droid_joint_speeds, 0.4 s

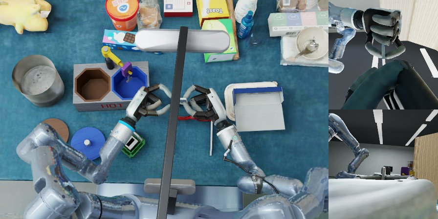R joints 23 -106 20 -82 -96 59 56, 352 -21 193, -10 92 37, 99 8 8, 4, tips -11 105 106, -27 116 131, -31 81 85, -49 78 81, -63 79 64. L joints -48 -109 4 -85 67 88 -52, 350 17 186, 2 -89 46, 100 4 4, 21, tips 15 100 115, 35 121 134, 29 80 71, 47 78 67, 63 84 55. Camera -44 -4 1356, 30 3 -95, 10 -99 0

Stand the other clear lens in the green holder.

[0.00, 0.00, 0.00, 0.00, 0.00, 0.00, 0.00, 1.00, 0.000, 0.000, 0.000, 0.000, 0.000, 0.000, 0.000, 0.000, 0.000, 0.000, 0.000, 0.000, 0.000, 0.000, 0.000, -0.12, -0.13, -0.13, -0.02, -0.11, -0.02, 0.21, 0.73, 0.000, 0.000, 0.000, 0.000, 0.000, 0.000, 0.000, 0.000, 0.000, 0.000, 0.000, 0.000, 0.000, 0.000, 0.000]
